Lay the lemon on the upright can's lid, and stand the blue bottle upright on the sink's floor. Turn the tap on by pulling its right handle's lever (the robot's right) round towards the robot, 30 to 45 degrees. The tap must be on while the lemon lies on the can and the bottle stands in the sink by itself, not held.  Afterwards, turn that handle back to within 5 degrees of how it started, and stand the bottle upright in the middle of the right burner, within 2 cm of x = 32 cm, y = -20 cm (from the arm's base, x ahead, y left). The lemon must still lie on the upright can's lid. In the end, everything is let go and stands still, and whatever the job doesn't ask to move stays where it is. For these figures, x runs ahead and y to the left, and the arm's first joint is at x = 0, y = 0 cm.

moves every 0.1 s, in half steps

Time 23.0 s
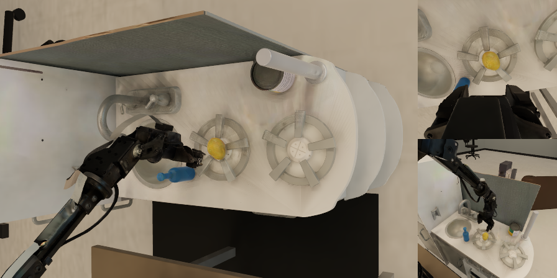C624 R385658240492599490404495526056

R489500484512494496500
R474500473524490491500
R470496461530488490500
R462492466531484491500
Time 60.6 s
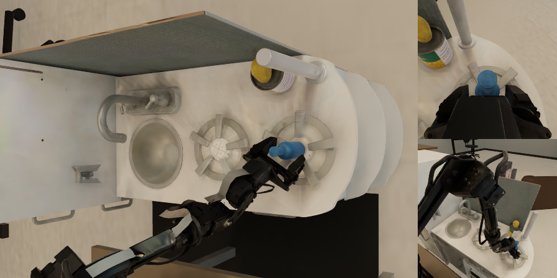C624 R427675242539571559416501554055

R480466476
R470444461
R469424455
R473430460
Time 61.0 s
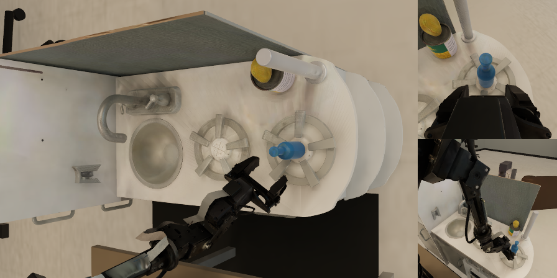C624 R421666233539571558416501554055

R480442471
R489468484
R498484496
R498496499
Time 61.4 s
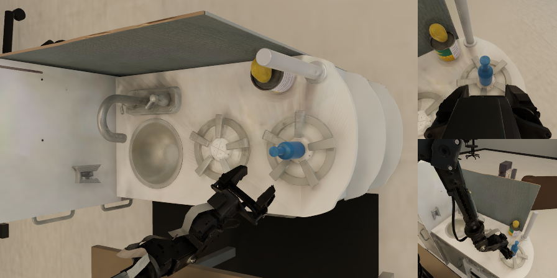C624 R420660231540569560416501555055

hold
hold
hold
hold
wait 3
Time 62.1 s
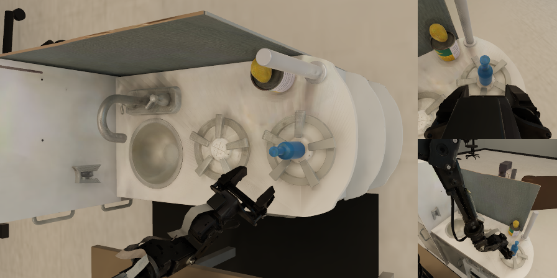C624 R420659231540569560417501555055

hold
hold
hold
hold
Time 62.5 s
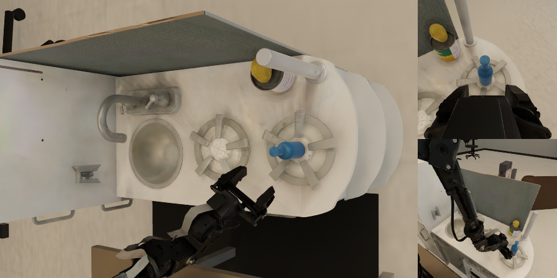C624 R420659231540569560417501555055

hold
hold
hold
hold
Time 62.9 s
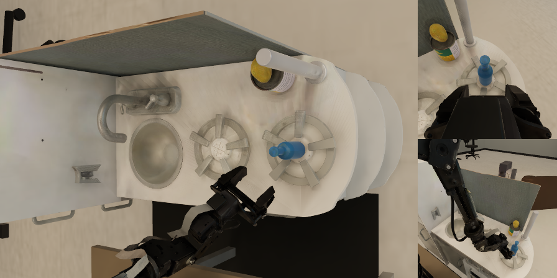C624 R420659231540569560417501555055

done
